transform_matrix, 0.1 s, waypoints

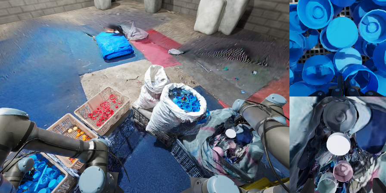R 378 -616 800, 0 0 -100, -43 -90 0, 87. L 29 832 576, 0 0 -100, 87 -49 0, 4. Camera -91 61 1606, 67 3 -74, 5 -100 1
right matrix: 0.903 -0.429 -0.004 0.378 -0.429 -0.903 0.002 -0.616 -0.005 0.000 -1.000 0.800; gripper: 0.087
left matrix: 0.486 0.874 -0.001 0.029 0.874 -0.486 0.000 0.832 -0.001 -0.001 -1.000 0.576; gripper: 0.004

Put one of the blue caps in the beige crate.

right matrix: 0.902 -0.432 -0.005 0.378 -0.432 -0.902 0.002 -0.615 -0.005 0.000 -1.000 0.800; gripper: 0.088
left matrix: 0.484 0.875 -0.001 0.029 0.875 -0.484 0.000 0.833 0.000 -0.001 -1.000 0.583; gripper: 0.028
